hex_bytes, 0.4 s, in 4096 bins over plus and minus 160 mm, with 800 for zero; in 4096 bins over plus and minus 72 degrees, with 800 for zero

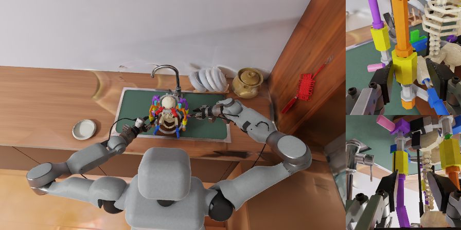R 124 1044 700, -65 66 38, -52 -2 -86, 40. L -129 1084 684, 55 35 76, 81 0 -59, 40. Camera 1227, 0 84 55, 100 0 0

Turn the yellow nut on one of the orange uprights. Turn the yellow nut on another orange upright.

7A07398C88FF8418D598F7F97FD8056EB7FE866997
